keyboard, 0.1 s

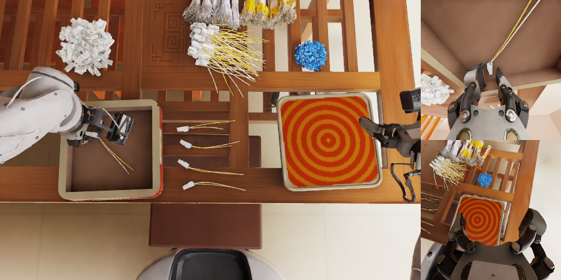R 364 702 213, -20 58 79, 97 -1 25, 121. L -294 850 200, 0 100 -1, -27 -1 -96, 20. Camera 878, 0 98 21, 100 0 0

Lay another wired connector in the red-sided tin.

L> d13 r11 w1 q2
